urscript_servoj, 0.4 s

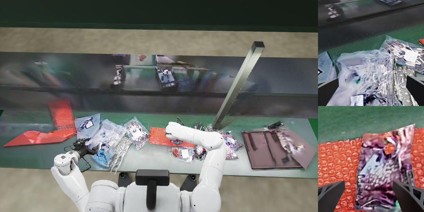R joints -8 -67 -32 -75 153 7 -50, 500 -113 65, 31 -8 -95, -22 -97 1, 58. L joints 104 -73 -141 -113 15 36 -81, 360 418 241, 76 -29 -58, -37 -93 -2, 90. Camera -86 -34 1387, 54 3 -84, 4 -100 -1
servoj([-0.1450, -1.1713, -0.5663, -1.3135, 2.6739, 0.1151, -0.8712]) # right
rq_move(89) # right
servoj([1.8078, -1.2762, -2.4611, -1.9794, 0.2650, 0.6327, -1.4208]) # left
rq_move(0) # left

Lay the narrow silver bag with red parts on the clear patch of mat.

servoj([-0.2039, -1.1956, -0.5778, -1.2320, 2.6506, 0.1197, -0.8225]) # right
rq_move(88) # right
